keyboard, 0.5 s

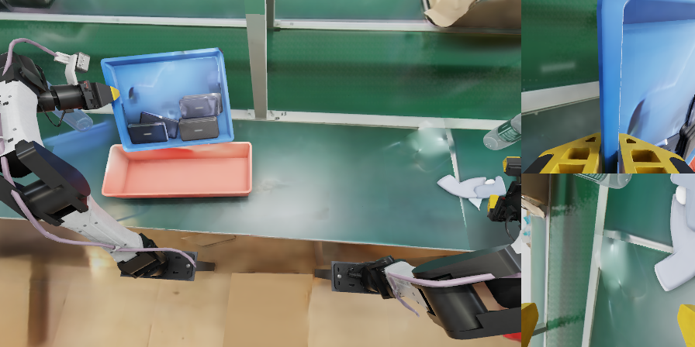R 580 616 202, 24 60 76, 10 76 -64, 93. L -406 578 446, 63 57 54, 78 -51 -37, 7. Camera 800, -2 94 34, 100 2 0

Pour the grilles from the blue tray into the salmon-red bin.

L> d3 r19 s31 i17 e2 j3 x7
